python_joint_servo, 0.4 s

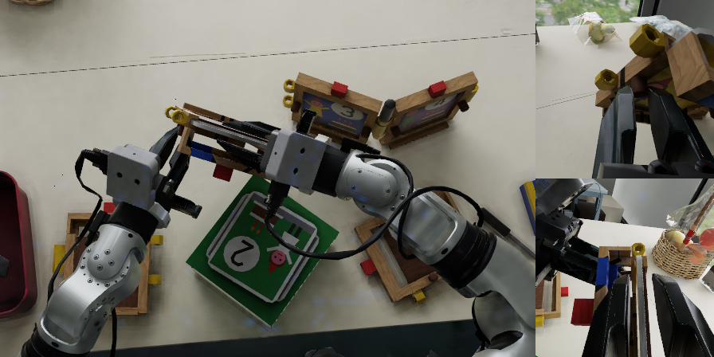R joints -60 -45 43 -8 47 18 19, 344 41 226, 43 89 -13, 87 -37 33, 15. L joints -25 43 -6 -28 -60 36 14, 361 98 179, 88 -44 -17, -43 -90 10, 12. Camera 85 14 946, 28 -2 -96, -6 -100 0
right.servo_j([-1.047, -0.787, 0.748, -0.146, 0.814, 0.321, 0.333])
right.gripper.move(0.015)
left.servo_j([-0.440, 0.746, -0.105, -0.495, -1.041, 0.631, 0.242])
left.gripper.move(0.012)

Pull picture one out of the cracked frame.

right.servo_j([-1.051, -0.725, 0.786, -0.057, 0.753, 0.267, 0.345])
right.gripper.move(0.016)
left.gripper.move(0.000)
